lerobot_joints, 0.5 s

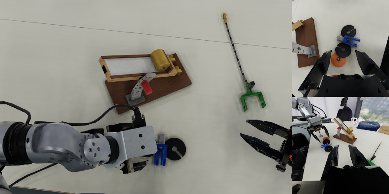R joints -22 -87 64 14 87 -48 66, 229 -194 112, 39 91 -17, 92 -39 0, 24. L joints -49 47 -53 -44 -74 69 25, 191 3 40, 30 -51 -80, -94 -31 -16, 60. Camera 59 -22 681, 35 4 -94, 12 -99 0
{"right_j1.pos": -22.1, "right_j2.pos": -86.8, "right_j3.pos": 64.0, "right_j4.pos": 13.8, "right_j5.pos": 86.9, "right_j6.pos": -47.9, "right_j7.pos": 66.3, "right_grip.pos": 31, "left_j1.pos": -48.8, "left_j2.pos": 47.2, "left_j3.pos": -53.0, "left_j4.pos": -44.2, "left_j5.pos": -73.5, "left_j6.pos": 68.6, "left_j7.pos": 24.6, "left_grip.pos": 75}

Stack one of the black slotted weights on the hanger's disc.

{"right_j1.pos": -22.1, "right_j2.pos": -86.8, "right_j3.pos": 64.0, "right_j4.pos": 13.8, "right_j5.pos": 86.9, "right_j6.pos": -47.9, "right_j7.pos": 66.3, "right_grip.pos": 32, "left_j1.pos": -47.1, "left_j2.pos": 45.1, "left_j3.pos": -59.9, "left_j4.pos": -39.9, "left_j5.pos": -61.2, "left_j6.pos": 63.5, "left_j7.pos": 19.7, "left_grip.pos": 76}
